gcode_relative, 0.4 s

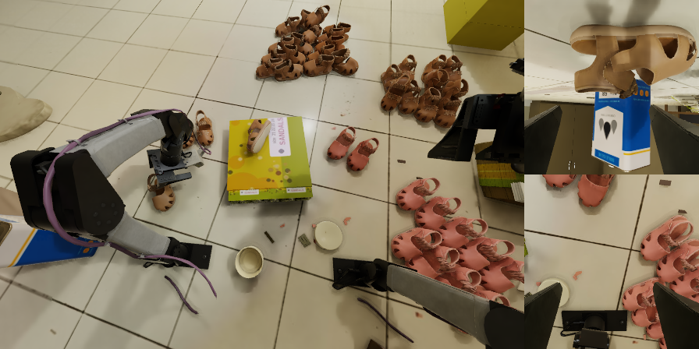R 277 -354 310, 50 -1 -87, 1 -100 2, 87. L 251 417 90, -27 48 -83, -83 -55 -5, 85. Camera 93 8 612, 34 7 -94, 9 -100 -4

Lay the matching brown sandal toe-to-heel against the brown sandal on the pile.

T2 G91 G1 X-0.3 Y0.5 Z0.5 A0.0 B0.0 C0.0 S84.9
